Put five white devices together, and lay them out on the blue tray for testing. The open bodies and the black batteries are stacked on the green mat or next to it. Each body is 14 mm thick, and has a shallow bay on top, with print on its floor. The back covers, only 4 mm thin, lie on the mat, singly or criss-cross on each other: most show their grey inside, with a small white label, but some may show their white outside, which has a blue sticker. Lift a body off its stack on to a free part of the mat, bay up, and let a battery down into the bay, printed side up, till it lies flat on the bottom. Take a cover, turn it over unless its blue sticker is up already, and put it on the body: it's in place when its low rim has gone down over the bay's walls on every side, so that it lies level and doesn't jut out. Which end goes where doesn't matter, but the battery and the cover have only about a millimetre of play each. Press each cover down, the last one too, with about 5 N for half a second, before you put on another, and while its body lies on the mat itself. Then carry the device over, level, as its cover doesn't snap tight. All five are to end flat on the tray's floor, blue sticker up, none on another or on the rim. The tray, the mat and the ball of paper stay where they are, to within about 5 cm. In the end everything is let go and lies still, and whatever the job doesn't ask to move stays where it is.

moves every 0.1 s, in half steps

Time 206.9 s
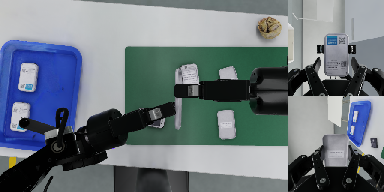C589 R513585254404527504473404501059e609548209 L516584248591473532528596502076e413583191

hold
hold
hold
L498500502498498498477
L498500500500498500477
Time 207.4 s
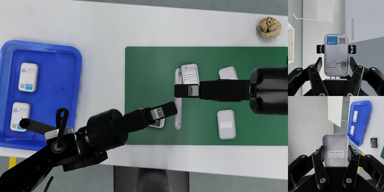C589 R513585254404527504473404501059e609548209 L516584248591473532528596502069e413583190

L498500500500498500484
L500500500500500500494
L500500500500500500494
L500500500500500500494
L500500500500500500504
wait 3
R500500500500500502517
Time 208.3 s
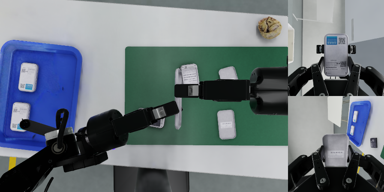C589 R513585254404527504473404501061e609548209 L516584248591473533528596502060e413583190

R500500500500500502517
R500500500500500500513
hold
hold
hold
hold
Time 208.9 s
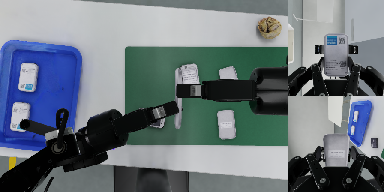C589 R513585253404526504474403501075e609548209 L516584248591473533528596502060e413583190

hold
hold
hold
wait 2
L496502500
L494502500
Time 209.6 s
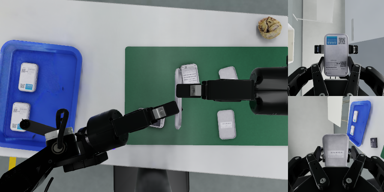C589 R513585254404527504473404502075e609548209 L516584248591473533528596502060e413583190

L478506501
L462512502
L456530492506510510500
L455546480513520517500
L467558469519530527500
